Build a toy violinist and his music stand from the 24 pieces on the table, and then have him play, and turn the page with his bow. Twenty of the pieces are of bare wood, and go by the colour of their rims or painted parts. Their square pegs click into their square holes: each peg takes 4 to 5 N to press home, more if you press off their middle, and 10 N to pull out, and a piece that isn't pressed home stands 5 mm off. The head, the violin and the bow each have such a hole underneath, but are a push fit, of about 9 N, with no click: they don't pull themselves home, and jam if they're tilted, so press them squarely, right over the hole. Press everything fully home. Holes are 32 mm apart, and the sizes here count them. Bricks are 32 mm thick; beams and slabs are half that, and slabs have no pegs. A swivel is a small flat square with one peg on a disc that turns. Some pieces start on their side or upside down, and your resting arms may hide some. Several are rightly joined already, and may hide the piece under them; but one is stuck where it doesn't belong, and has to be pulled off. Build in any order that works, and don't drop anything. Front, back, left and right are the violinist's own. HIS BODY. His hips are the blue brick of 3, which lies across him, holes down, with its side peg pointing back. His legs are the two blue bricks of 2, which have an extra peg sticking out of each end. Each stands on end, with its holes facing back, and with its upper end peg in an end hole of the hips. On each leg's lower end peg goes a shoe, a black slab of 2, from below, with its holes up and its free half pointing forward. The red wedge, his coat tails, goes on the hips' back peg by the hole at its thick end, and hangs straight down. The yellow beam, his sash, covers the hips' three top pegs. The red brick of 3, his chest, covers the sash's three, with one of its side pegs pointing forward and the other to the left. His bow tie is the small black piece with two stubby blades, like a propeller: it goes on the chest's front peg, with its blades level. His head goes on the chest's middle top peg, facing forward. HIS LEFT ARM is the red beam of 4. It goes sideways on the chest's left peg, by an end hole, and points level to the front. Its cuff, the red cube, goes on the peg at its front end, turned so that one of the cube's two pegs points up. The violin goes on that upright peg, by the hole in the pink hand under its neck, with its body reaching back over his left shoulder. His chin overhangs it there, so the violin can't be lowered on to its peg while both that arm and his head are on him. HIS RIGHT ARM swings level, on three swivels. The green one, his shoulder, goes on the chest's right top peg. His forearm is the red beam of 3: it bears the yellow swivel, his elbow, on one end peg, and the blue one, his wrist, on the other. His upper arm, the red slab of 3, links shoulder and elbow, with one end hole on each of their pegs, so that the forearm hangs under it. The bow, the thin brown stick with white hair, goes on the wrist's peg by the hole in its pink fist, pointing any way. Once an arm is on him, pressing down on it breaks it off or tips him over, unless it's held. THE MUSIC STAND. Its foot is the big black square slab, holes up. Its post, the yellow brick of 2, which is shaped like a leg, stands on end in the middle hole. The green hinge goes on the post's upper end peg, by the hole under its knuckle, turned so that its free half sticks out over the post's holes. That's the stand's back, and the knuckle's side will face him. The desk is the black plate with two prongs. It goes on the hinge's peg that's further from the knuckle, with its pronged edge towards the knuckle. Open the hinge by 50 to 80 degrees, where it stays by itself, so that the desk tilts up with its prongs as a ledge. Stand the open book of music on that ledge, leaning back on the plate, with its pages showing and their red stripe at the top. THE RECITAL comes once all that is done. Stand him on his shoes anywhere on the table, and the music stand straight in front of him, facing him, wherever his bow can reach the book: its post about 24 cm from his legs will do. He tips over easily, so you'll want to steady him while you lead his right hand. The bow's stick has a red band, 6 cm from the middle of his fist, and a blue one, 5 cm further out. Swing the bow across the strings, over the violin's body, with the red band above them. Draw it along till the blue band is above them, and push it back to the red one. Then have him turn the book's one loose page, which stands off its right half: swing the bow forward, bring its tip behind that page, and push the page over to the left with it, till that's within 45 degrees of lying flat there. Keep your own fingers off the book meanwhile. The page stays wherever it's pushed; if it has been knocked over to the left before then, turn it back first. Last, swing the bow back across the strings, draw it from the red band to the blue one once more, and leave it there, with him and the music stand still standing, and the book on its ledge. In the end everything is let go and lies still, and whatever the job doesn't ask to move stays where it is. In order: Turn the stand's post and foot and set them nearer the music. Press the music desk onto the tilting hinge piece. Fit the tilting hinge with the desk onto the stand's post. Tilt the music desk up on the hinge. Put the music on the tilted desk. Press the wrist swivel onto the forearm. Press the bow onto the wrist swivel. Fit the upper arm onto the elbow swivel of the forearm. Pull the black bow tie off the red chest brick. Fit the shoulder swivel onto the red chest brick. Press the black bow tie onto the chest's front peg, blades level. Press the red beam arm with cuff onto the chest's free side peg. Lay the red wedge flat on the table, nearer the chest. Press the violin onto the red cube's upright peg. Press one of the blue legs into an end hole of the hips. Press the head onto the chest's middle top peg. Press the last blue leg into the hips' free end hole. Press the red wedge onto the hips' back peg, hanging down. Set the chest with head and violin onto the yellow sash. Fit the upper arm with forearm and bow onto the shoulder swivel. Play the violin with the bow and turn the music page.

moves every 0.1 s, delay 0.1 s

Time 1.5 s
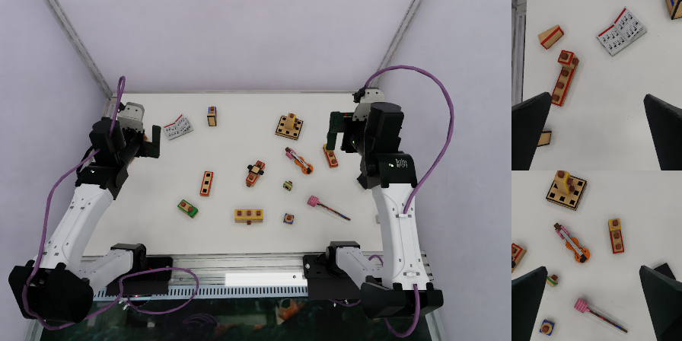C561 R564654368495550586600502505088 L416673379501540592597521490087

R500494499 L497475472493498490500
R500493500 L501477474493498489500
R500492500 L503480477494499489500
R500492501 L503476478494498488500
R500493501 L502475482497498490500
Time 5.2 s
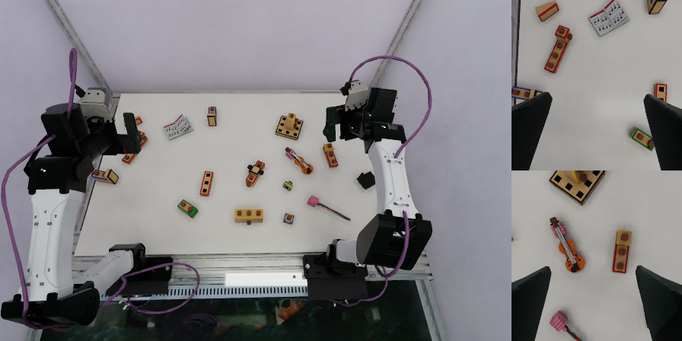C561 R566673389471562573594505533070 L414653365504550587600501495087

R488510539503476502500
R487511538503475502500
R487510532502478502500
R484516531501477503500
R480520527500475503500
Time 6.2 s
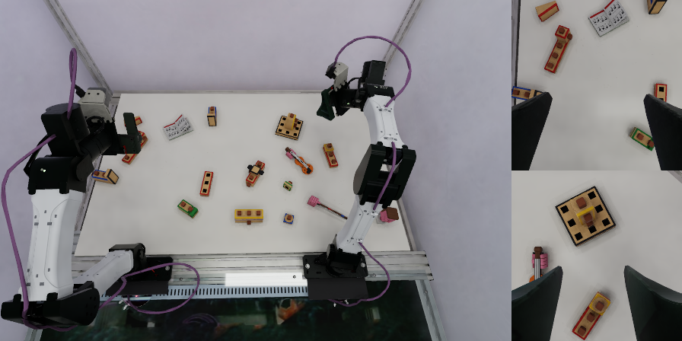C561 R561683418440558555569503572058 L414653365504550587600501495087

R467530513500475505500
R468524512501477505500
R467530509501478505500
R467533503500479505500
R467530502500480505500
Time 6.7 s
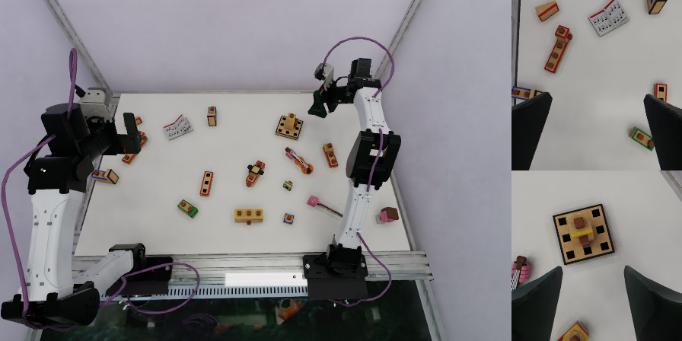C561 R554692427428555543552501586058 L414653365504550587600501495087

R470525501500483505500
R474523497499486505500
R477520493498490505500
R480516494498492505500
R482515494498493505500
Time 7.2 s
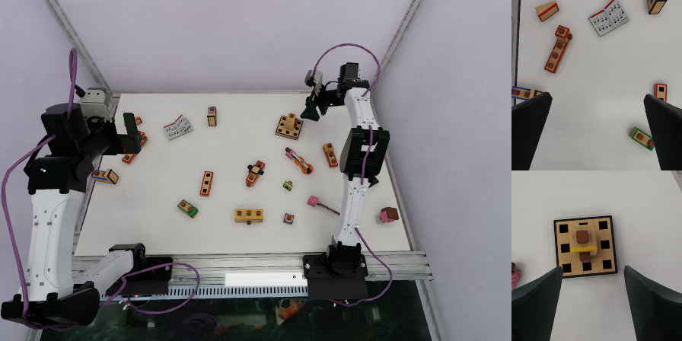C561 R548700430423554534539499592058 L414653365504550587600501495087

R482517495497493505500
R483520495497494504500
R483519495497494504500
R483517496497494504500
R484515495497494504500
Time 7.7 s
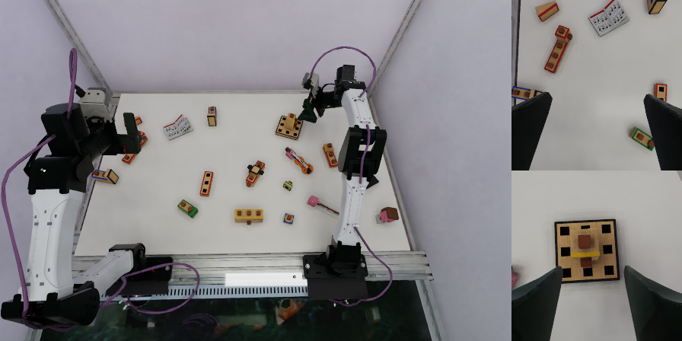C561 R546703430422553531536498593058 L414653365504550587600501495087

R485514495497495504500
R487510494497496504500
R488506493497496504500
R488505493497496505500
R488505493497496505500
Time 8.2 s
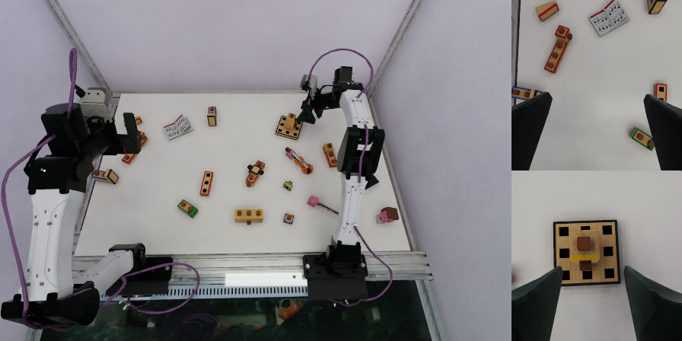C561 R545705430421554530535498594058 L414653365504550587600501495087

R489506493497497504500
R491506494497498503500
R495506495497499502500
R499506496
R501506497
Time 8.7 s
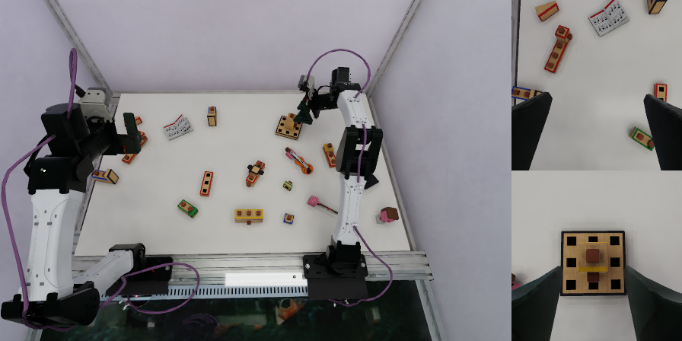C561 R542705429418551527532500595058 L414653365504550587600501495087

R502505498
R502503498
R503501500
hold
hold
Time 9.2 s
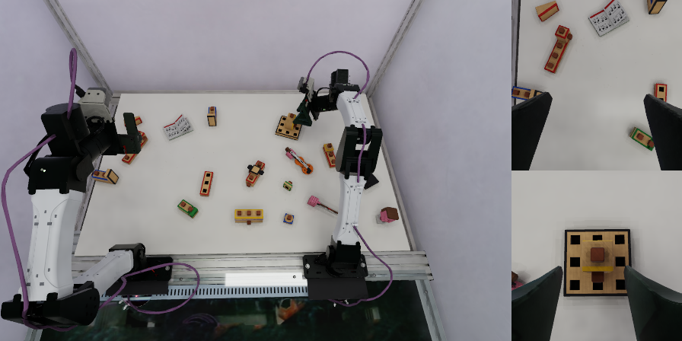C561 R541707428418551526531502595058 L414653365504550587600501495087

hold
R499505502
R498512504
R498518505
R498523507501501500500
R498518506
R497515506
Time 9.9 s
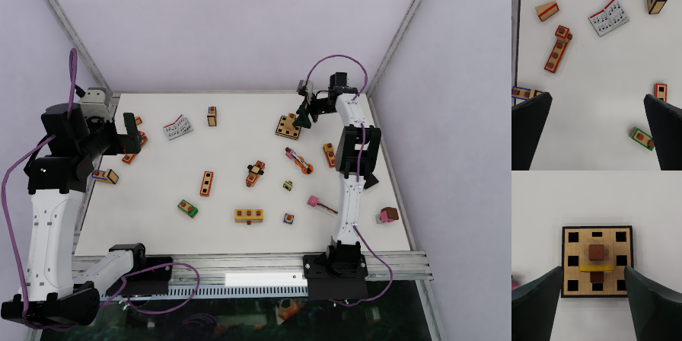C561 R541712429418551526532503595058 L414653365504550587600501495087

R496510508503501500500
R495510508503500500500
R495508506
R495508505
R495508504
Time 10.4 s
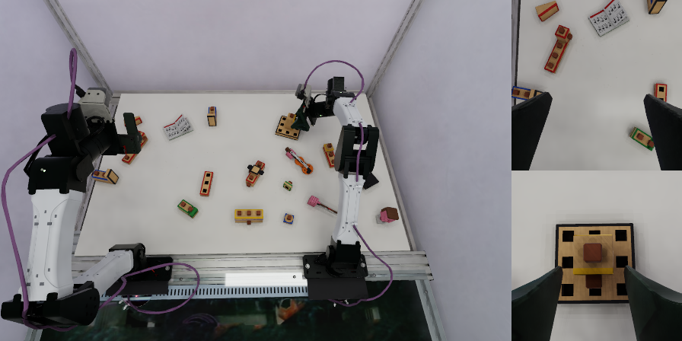C561 R541716430418550526532502595058 L414653365504550587600501495087

R495508505
R495510505
R495510504
R496507503
R497504503
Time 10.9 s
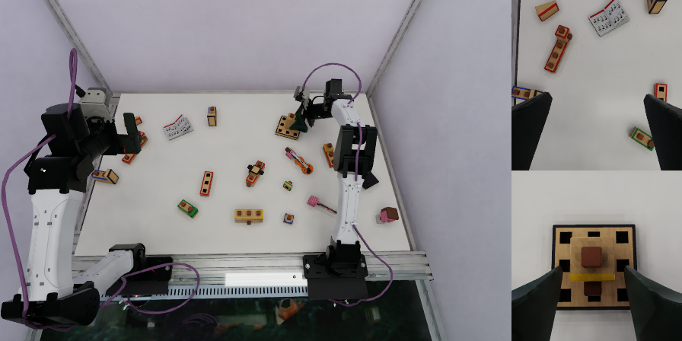C561 R540719430418550526531502595058 L414653365504550587600501495087

R498501504
R498501503
R498501503
R498502502
R499502501
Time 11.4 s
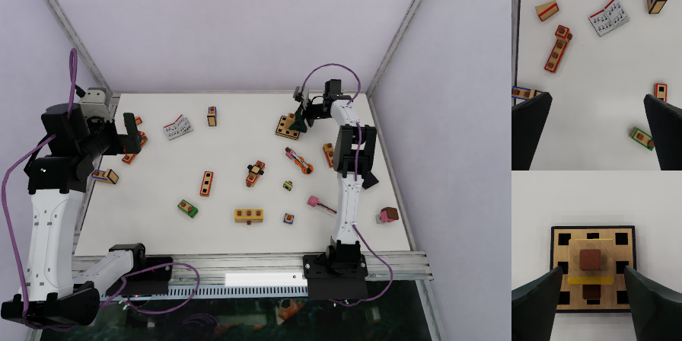C561 R539719430418550527531501595058 L414653365504550587600501495087

R500502501
hold
hold
hold
hold
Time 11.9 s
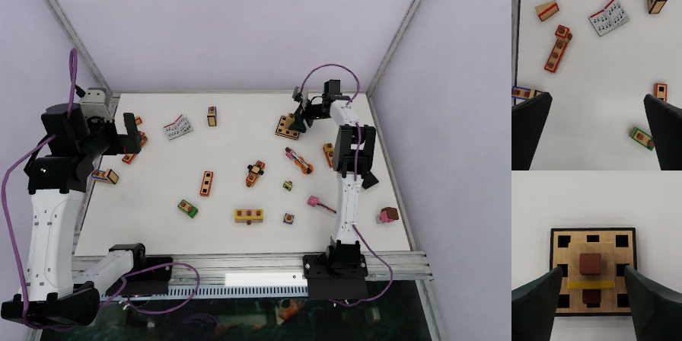C561 R539720431417550527532501595058 L414653365504550587600501495087

hold
R502500501500501499460
R503500501500501499460
R503500501500501499460
R502500500500501499470
R502495500500501499470
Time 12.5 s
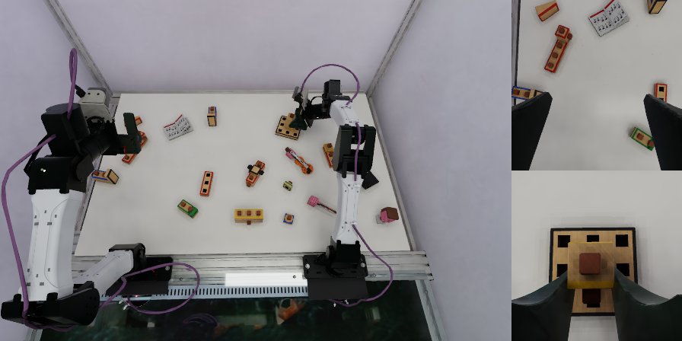C561 R539720431418550527532501595031 L414653365504550587600501495087

R502490500500501499470
R502484500
R502477500
R502470500
R502463500
R500451502502503499490
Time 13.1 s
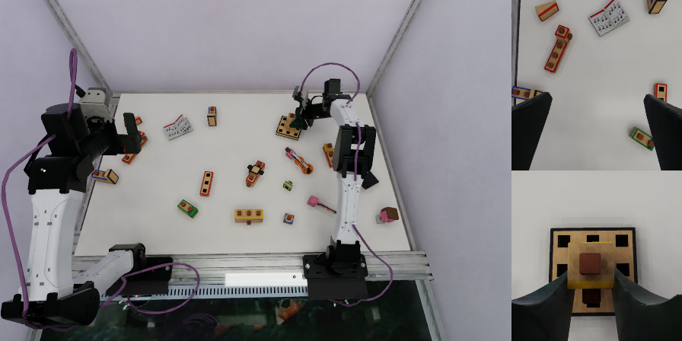C561 R539719430418551526532503595031 L414653365504550587600501495087

R500442503503506499490
R498440505503513498490
R497434508505518496490
R494435510508523496490
R492440515510525495490
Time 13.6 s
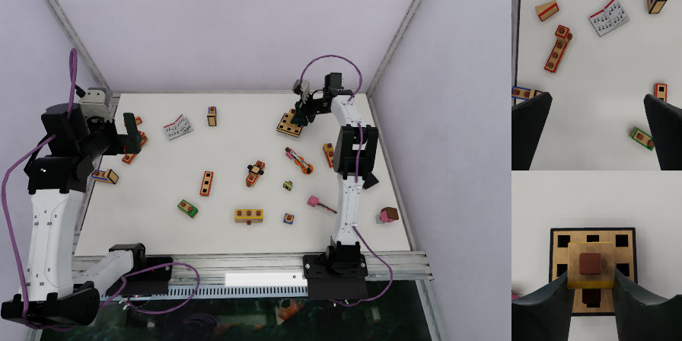C561 R539711430424556532543507590031 L414653365504550587600501495087

R492453517509527496490
R493462520509528496490
R493469520509530497490
R492470519510530497490
R489466520512531497490
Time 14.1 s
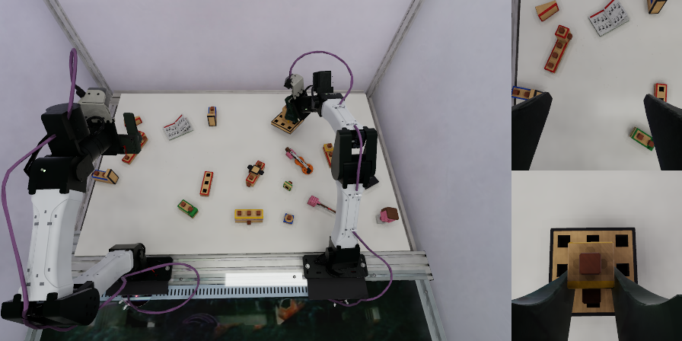C561 R534708431441563551567504574031 L414653365504550587600501495087

R487461520513531498490
R486460520514531499490
R485461518515532499490
R484464516515533500490
R482465515515533501490
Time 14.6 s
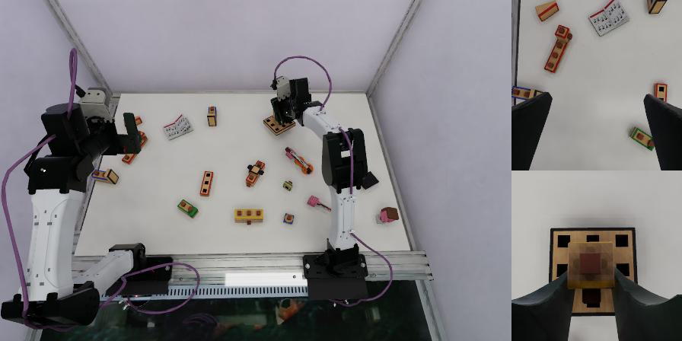C561 R526712432464566566587498550031 L414653365504550587600501495087

R480465514515533502490
R479467513515534503490
R478473512514534503490
R475479511514535504490
R472484511513535504490
